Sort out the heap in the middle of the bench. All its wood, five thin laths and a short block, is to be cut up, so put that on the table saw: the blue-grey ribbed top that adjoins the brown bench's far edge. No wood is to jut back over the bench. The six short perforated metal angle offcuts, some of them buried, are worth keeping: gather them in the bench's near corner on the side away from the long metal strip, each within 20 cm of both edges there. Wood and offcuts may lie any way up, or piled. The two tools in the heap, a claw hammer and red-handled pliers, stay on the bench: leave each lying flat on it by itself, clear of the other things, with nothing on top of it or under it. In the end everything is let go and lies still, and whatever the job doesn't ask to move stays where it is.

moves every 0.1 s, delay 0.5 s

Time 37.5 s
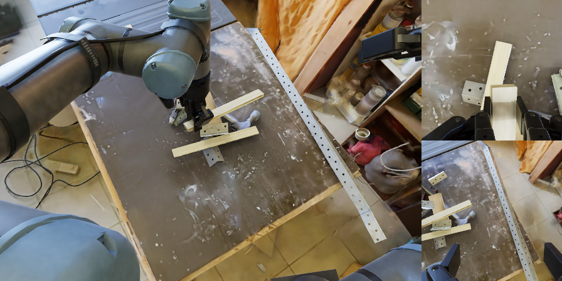C564 R572586332494587548599501511088 L498666343503598481447518583028

L437502546503501501490
L436502546503501500490
L437502546503500501490
L436503545504501501490
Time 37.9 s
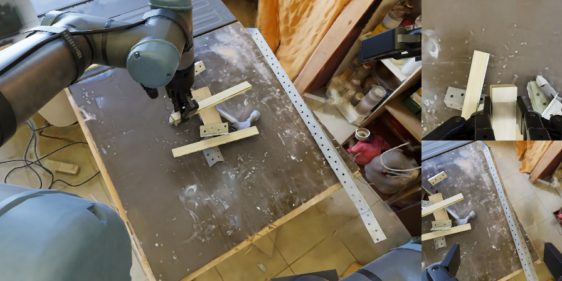C564 R572586332494587548599501511088 L486666352503598482447517583028

L437502546504501501490
L437502547504501500490
L437502547503500500490
L436503546503501500490
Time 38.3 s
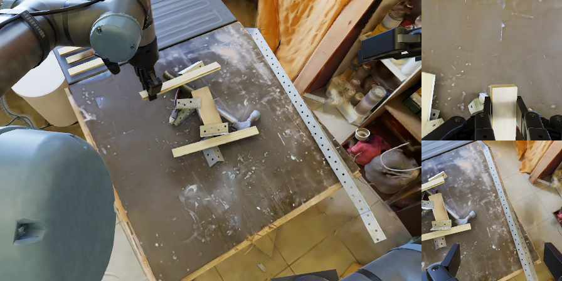C564 R572586332494587548599501511088 L466666366502599486448513584028

L436503545503501501490
L437503545503501501490
L438505545503500501490
L438508545503501500490
